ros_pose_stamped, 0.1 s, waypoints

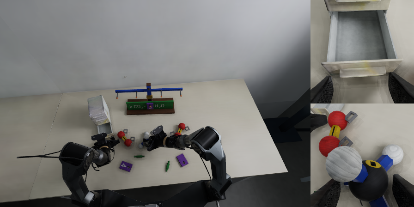R 288 8 40, 36 72 -59, 65 -65 -40, 65. L 327 268 27, 74 17 -65, 22 -97 0, 68. Camera -87 -25 983, 56 -3 -83, -9 -100 -3
right_pose: {position: {x: 0.2881, y: 0.0079, z: 0.0403}, orientation: {x: -0.852, y: -0.258, z: -0.313, w: 0.330}}
right_gripper: {position: 0.0651}
left_pose: {position: {x: 0.3267, y: 0.2682, z: 0.0265}, orientation: {x: -0.903, y: -0.103, z: -0.414, w: 0.047}}
left_gripper: {position: 0.0680}

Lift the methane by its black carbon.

right_pose: {position: {x: 0.2922, y: 0.0112, z: 0.0380}, orientation: {x: -0.853, y: -0.251, z: -0.319, w: 0.327}}
right_gripper: {position: 0.0635}
left_pose: {position: {x: 0.3267, y: 0.2684, z: 0.0265}, orientation: {x: -0.905, y: -0.102, z: -0.412, w: 0.043}}
left_gripper: {position: 0.0689}
